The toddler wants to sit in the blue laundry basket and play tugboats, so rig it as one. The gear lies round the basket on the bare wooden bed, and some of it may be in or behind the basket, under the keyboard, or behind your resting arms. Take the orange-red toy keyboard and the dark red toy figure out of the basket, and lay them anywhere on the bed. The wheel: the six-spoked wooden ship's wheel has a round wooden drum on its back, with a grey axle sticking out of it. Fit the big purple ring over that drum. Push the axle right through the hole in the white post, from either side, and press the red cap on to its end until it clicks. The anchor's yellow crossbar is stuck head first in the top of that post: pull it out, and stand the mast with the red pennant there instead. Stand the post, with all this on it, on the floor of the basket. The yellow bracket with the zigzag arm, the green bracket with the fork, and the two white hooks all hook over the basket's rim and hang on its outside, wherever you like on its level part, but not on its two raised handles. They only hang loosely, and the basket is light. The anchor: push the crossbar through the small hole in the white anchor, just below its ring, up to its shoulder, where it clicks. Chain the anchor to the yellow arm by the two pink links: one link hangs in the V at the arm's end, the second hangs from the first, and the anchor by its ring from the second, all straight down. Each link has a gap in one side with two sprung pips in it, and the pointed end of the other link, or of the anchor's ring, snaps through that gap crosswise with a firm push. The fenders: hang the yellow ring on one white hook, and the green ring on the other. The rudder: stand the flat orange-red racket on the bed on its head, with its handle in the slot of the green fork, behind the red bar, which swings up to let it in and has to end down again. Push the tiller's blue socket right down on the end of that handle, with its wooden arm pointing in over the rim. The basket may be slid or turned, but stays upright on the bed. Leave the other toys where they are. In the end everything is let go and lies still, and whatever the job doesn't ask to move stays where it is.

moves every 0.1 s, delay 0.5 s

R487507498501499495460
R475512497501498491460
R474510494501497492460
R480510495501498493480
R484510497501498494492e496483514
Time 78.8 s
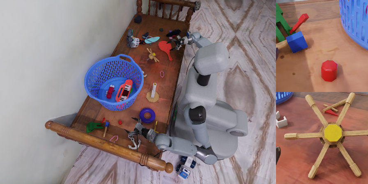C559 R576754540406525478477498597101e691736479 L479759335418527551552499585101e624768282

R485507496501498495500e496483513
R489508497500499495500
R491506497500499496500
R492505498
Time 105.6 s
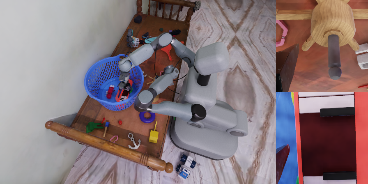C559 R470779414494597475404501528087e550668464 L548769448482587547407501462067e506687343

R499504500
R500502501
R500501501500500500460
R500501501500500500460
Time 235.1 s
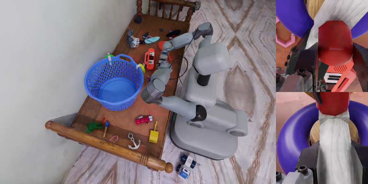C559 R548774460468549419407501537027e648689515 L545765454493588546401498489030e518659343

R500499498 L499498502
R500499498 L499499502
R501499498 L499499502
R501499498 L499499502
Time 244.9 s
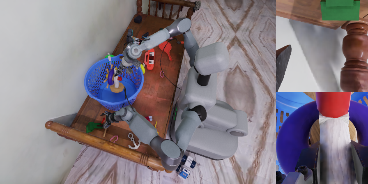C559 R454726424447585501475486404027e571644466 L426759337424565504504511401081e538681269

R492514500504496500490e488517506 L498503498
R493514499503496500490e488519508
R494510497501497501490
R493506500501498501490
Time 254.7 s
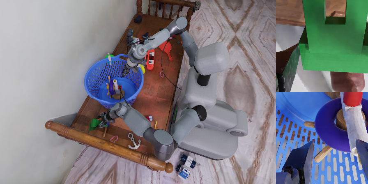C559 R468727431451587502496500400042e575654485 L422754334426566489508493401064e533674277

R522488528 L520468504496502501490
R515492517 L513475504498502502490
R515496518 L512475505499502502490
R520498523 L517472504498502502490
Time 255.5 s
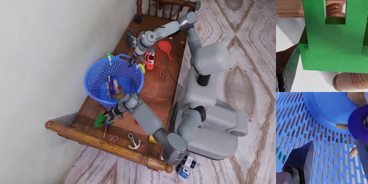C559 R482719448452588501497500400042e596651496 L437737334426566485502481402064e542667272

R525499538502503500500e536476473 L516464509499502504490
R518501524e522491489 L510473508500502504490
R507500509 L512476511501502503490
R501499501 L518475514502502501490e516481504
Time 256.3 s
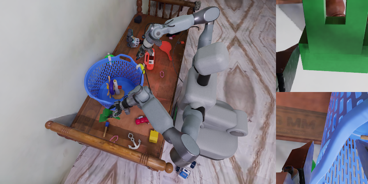C559 R496718466451587502496499400042e619632480 L450718338423563486500478403064e551661270

R500500502 L523477524504502499490e517476512
Re500493488 L513483515503501500490e517479510
Re500492484 L513487514502501499490
R500499502 L519490521504501496490
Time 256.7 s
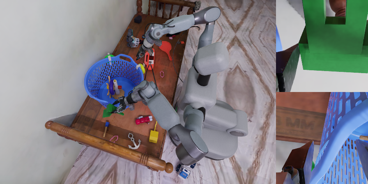C559 R496718465451587501496499400042e620630477 L458712344424564489497481402064e557654272

L522485527505501496490
L512487517503501498490e514483512
Re500492484 L512488517503501498490e516482513
Re499491480 L520490520504500495490
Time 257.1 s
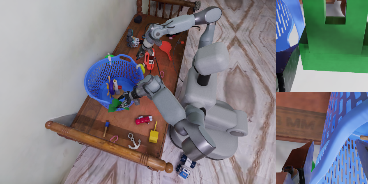C559 R496718465451587501496499400042e620628474 L466707352427568493495485401064e561647276

R501499502 L523488526505501495490
R501499502 L512489518503501498490
L513491518503501497490e511487512
Re498494486 L521493523504500494490e514485516
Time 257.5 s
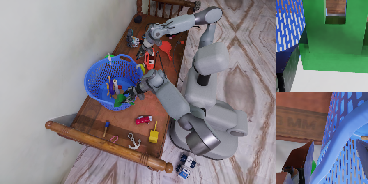C559 R496718465451587501496499400042e619627471 L475705360433574498492490401064e564642280

Re498494483 L522489525504500495490
L512490517503501498490
L514491517503501497490
L522493522503500493490e511488516
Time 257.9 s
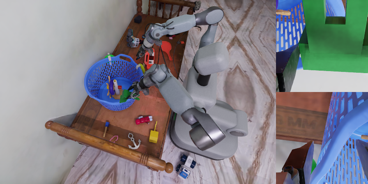C559 R496718465451587502496499400042e619625466 L485704369441581503490496401064e568637285

L524490526503501493490e513485520
Re498497491 L512490517502500497490
Re498497490 L514492517502500497490
L523494522503500494490
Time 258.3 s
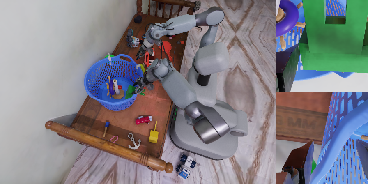C559 R496718466451587502496500400042e619623463 L492703376447584506489500401064e571633290

L525493526503501492490
L514494517502501495490e507492514
L514495517501500496490e508492516
L522495520501499493490
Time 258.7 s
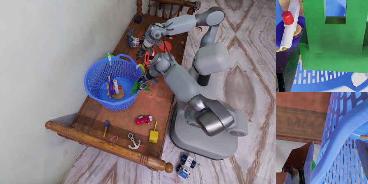C559 R496718465451587502496500400042e619623462 L501702383455589508489504401064e574629296

L526494525502501492490
L514495517501501495490
L513498519500500494490e499494519
Re499498494 L519501526500499491490e495493526
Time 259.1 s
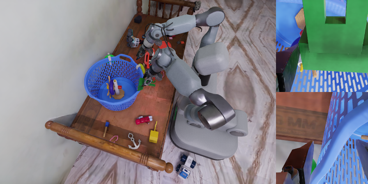C559 R496718466451587502496500400042e619623461 L511701392467594511489507401064e575626302

Re499498494 L520502529500499490490
L511500520501499494490
L499507520499498495490
L495515526497496492490
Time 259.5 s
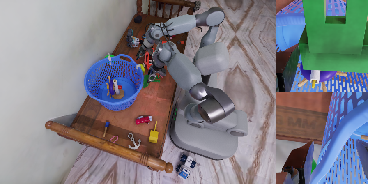C559 R496718466451587502496500400042e619623460 L519701399476596511489509401064e574624308

L494518528496496491490
L494508518498497496490
L491507513499497498490e481506514
L489508511499497498490e479507513
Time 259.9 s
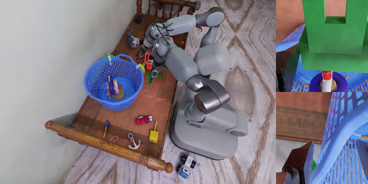C559 R496718466451587502496500400042e618622459 L524703407487599510492509401064e570623318

L489510511498498498490
L491507510498498499490
L492505509
L493504507500498499490e487506506
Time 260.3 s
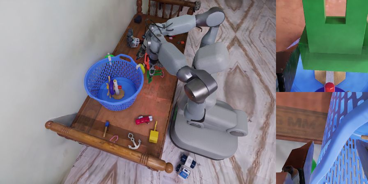C559 R496718466451587502496500400042e618622459 L522709414495600505497505400064e563623329

L494503506e486506505
L495503507500499499490
L495502507
L495503507499499499490
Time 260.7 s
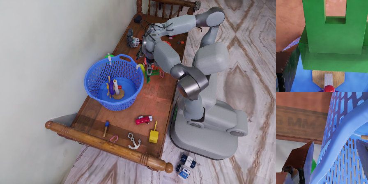C559 R496718466451587502496500400042e618622459 L519714417498600501500501400064e557625334

L497501505
L498499504
L499498502e496502498
L499498502e496502498
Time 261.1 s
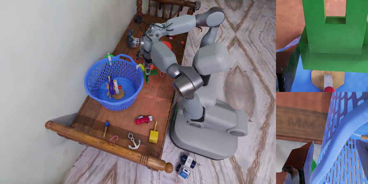C559 R496718466451587502496500400042e618622459 L517716419500600500501500400064e553627336

L500498502
L500498503
L499498503
L499498502
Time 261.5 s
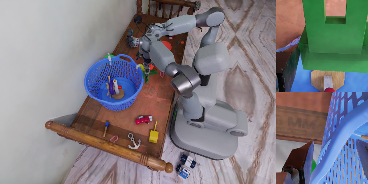C559 R496718466451587502496500400042e618622459 L516716419501600499502499400064e552628338

L499498502
L499498502
L499498502
L499498502
L499499502
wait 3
L498501501502500501490
L495503501503500501490
L495503499503500500490
L494504499503500500490
L494505499
L495505499502500500490
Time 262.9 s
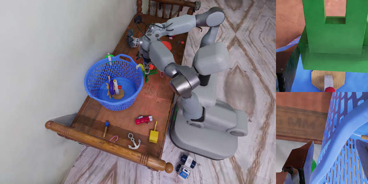C559 R496718466451587502496500400042e618622459 L515716420500600502502502400064e551628337

L495504500e492504491
L496505498502500500490e492505491
L499507500
L499508499502500500490
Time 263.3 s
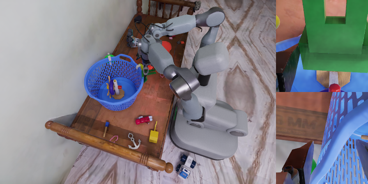C559 R496718466451587502496500400042e618622459 L513717420499600505502505400064e550629334

L498508499
L498508498501500500490
L498508500
L499508499501500500490
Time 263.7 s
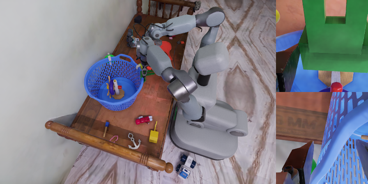C559 R496718466451587502496500400042e618622459 L511719421499600508502508400064e547630332

L500508499500500501490e495503495
L502509498500500502490e495503495
L504509500500500502490
L504508499
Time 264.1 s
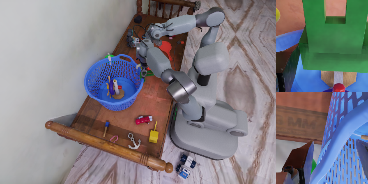C559 R496718466451587502496500400042e618622459 L510722421498599510502511401064e546631331

L503507499500500502490
L502506499
L502504499499501501514e496502498
L500501499499500501512e495503498
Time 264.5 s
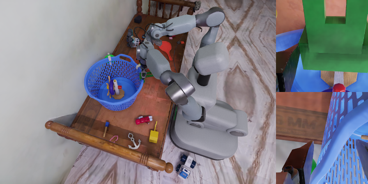C559 R496718466451587502496500400042e618622459 L509725421496599511502511401064e545631330

L501501500500500500510
hold
hold
hold
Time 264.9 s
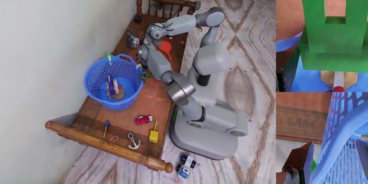C559 R496718466451587502496500400042e618622459 L510727420493599511502511401065e545631329

hold
hold
hold
hold
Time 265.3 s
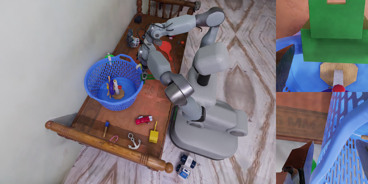C559 R496718466451587502496500400042e619622459 L510727421493599511502511401075e545632329

hold
R510506509499504499505 L501491499
R521512518498508498500 L502482498
R523514519498508497500 L501478500
R523514519498508497500 L500478500
R524514520497510497500 L501477499
R526515522497510497500 L501475500
R516509513499506498500e508502507 L500484501
R516510513498506498500e508503507 L499493502
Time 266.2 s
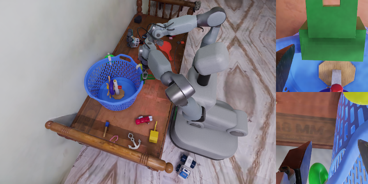C559 R502721471454588504488498401046e621622459 L511723419494599510502510401075e546631328

R521512516497508498500 L500498500
R527516522497510497500
R516510512499506498500
R516509512498506498500
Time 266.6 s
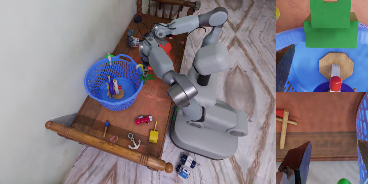C559 R511726479458590507475496403046e625622459 L511715419494599511502511401075e547630327

R521512518498508497500 Le507496502
R527515523497510496500 Le507496503
R516509512498506498500e505502505
R516509513498506498500e506502506
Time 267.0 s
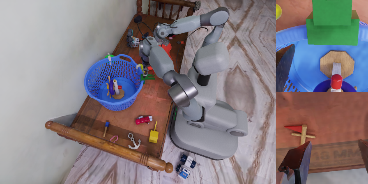C559 R519731486461592509465494407046e628623461 L511715419494599511502511401075e548630327

R521512517498509498500
R527516522497511497500
R516510512498506498500
R516509512498506498500
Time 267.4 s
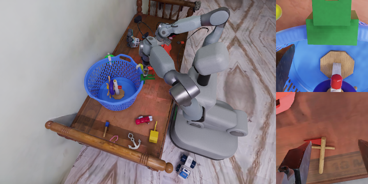C559 R526735493466593510455493411046e629623461 L511715419494599511502511401075e549629327

R522512517498508497500
R527516522497510497500
R516510512498506498500
R516509513498506498500
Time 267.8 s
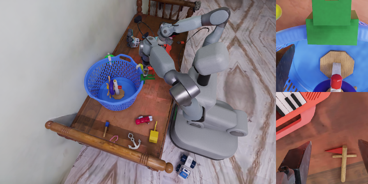C559 R534740500470595511445492417046e631624463 L511715419494599511502511401075e549629327

R521512518498509497500
R526515522497511497500
R515509513498506498500e503504508
R516509514499506498500e503504509
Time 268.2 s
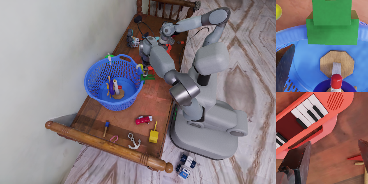C559 R543745507475596511435492424046e631624465 L511715419494599511502511401075e549629327

R520512518498508498500
R525515522497510497500
R515509514498506498500
R516509514499506498500
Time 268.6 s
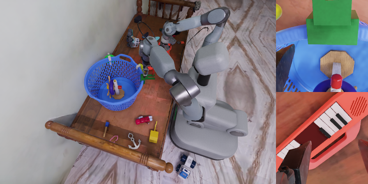C559 R551750514480597511427492432046e631625467 L511715419494599511502511401075e549629327

R522512518498509498500
R527515522497511497500 Le504498502
R515509514498506498500 Le504498502
R515509514499506498500e502506511
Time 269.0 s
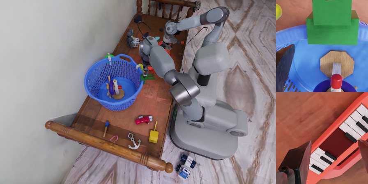C559 R559754521484598510420493440046e631627471 L511715419494599511502511401075e549629327

R521512518498509497500
R526515522497510497500
R516508515498506498500
R516509514498506498500
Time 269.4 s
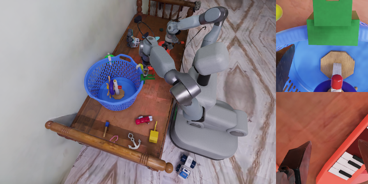C559 R566758527487599509414494449046e630628474 L511715419494599511502511401075e550629328

R520512518498509498500
R525514521498510497500e503511516
R516508515499506498500e506509513
R511506511499505499500
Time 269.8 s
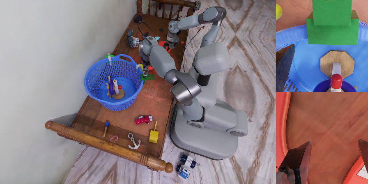C559 R574763534492599507409496459046e630631478 L511715419494599511502511401075e550629328

R511506511499505499500
R513507511499505498500
R510506508499504499500
R508505507499503499500e507507509
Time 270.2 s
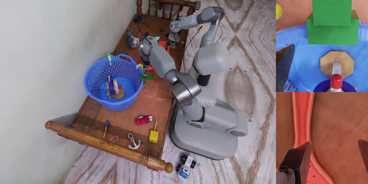C559 R582768540496600506405498469046e629634483 L511715419494599511502511401075e550629328

R507504505e509508509
R504502505499502500500
R505502505
R505503505499502499500
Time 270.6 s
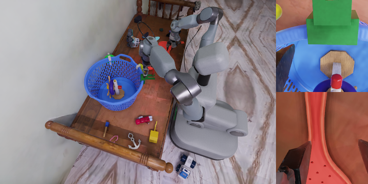C559 R587770545498600505403499476046e630636486 L511715419494599511502511401075e550629328

R505503504499503499500
R503502503e507505504
R502501501e509504504
R498500500
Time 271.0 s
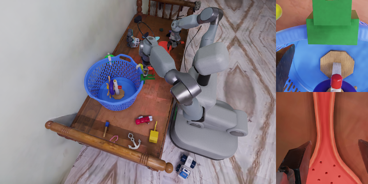C559 R589771547499600504402500478046e631638488 L511715419494599511502511401075e550629328

R498499500
hold
hold
R498512504
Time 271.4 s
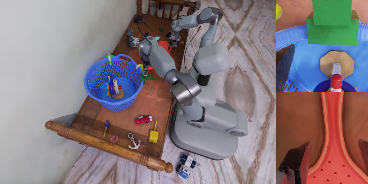C559 R590772547500600503402501481046e632639490 L511715419494599511502511401075e550629328

R498524509
R499530508500499500500
R499525507e506519518
R498520504e507517514
R498511503
R499508502
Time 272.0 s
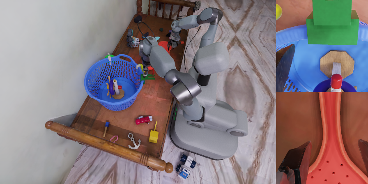C559 R590778550500600503402501480046e633643493 L511715419494599511502511401075e550629328

R500510501
R499512500
R499509500
R499508501
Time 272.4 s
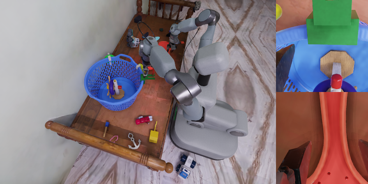C559 R590785551500600503402500480046e634648498 L511715419494599511502511401075e550629328

R499507501
R500508500
R500507500
R500504500
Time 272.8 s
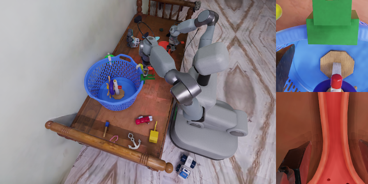C559 R590789551500600503402500480046e634651500 L511715419494599511502511401075e550629328

hold
R499500501500500501460
R499501500500500500460
R500501500500500500466
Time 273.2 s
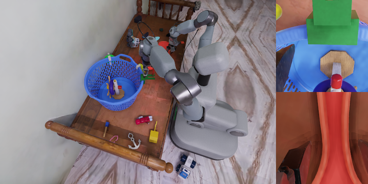C559 R590792551500600503402500480046e634652502 L511715419494599511502511401075e550629328

R500501500500500500475
R501501500500500500475
R501501500500500500475
hold
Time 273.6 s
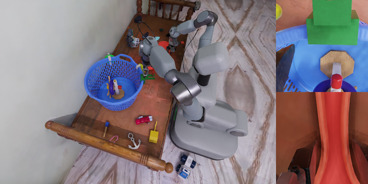C559 R589792552499600503402500480026e634653502 L511715419494599511502511401075e550629328

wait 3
R500482499 L500482491506502500472
R500463499 L500465482512504500472
R492449493500501503490 L499452477516504500481
R487449484499503505490 L502452476517505500500
R483452477499504506490 L501455475518503499500
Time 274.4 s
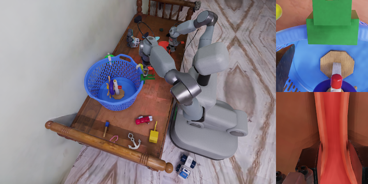C559 R589792552499600503402500480026e634651500 L511715419494599511502511401075e551629324

R481454474499504507490e522481471 L500459475518502497500e509522446
R484462475499503506490e526489477 L500473480515501496500
R483468478499502506490 L498483484512499496500
R484470480499502505490 L499489486511498496500
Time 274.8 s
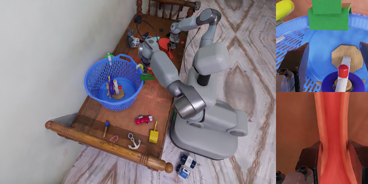C559 R587775548496600502402496482026e637643493 L511697411495595532496531405048e553633306

R490481488499501503490e516500492 L499493492507499498500
R490483486500501503490e522504496 L499498493506498497500
R483480479499502506490 L499498492509497495500
R480474476499502506490 L497498488510496494500
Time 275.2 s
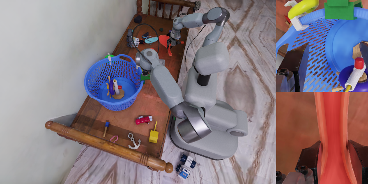C559 R580759538487599501401487488026e643637483 L510685402500585552497552415048e556641287

R489484486499502503490e517504495 L499500493506498496500
R489487484500501503490e522509500 L499500496506497496500
R481485476499502506490 L499500497508495495500
R478481472499502506490 L498501494508494494500
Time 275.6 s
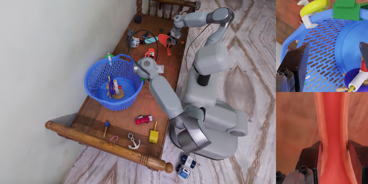C559 R575751531481598500402481492026e649636479 L509682399502578563502563422048e556647279

R488488482499501503490e513505498 L500501496504497496500e497516489
R488492481500501503490e516509502 L499500500504496496500e498513491
R480491474499502505490 L498499502506494495500
R477489468499502506490 L498500501507492494500
